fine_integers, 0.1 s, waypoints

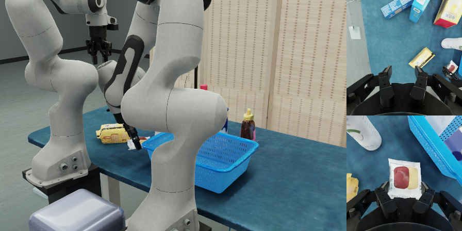R 233 162 60, 27 -15 -95, -47 -88 0, 72. L 318 479 319, 0 -1 -100, 12 -99 1, 54. Camera -589 -802 633, 69 64 -34, 68 -73 0
23255,16214,5954,29385,-7334,4668,7199,31797,47913,31856,31297,1889,-78,5408

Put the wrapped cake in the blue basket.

26131,17529,9954,29324,-7428,4711,7200,31829,47818,31885,31286,1894,-50,5358
